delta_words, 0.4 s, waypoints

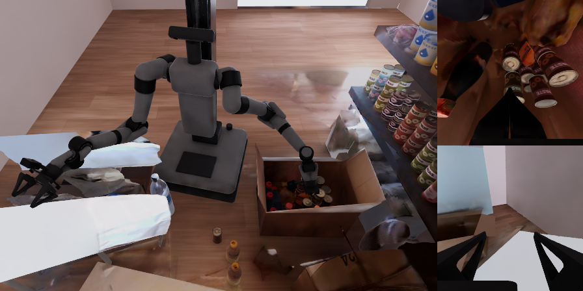R -639 749 449, -46 11 -88, -89 0 46, 89. L 473 1141 719, 29 96 -2, 5 0 100, 0. Base. Camera 1347, 0 74 68, 100 0 0

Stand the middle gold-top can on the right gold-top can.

R right 0 tipaway 0 L left 7 down 14 away 1 cw 1 tipleft 1 open 41 B500500500
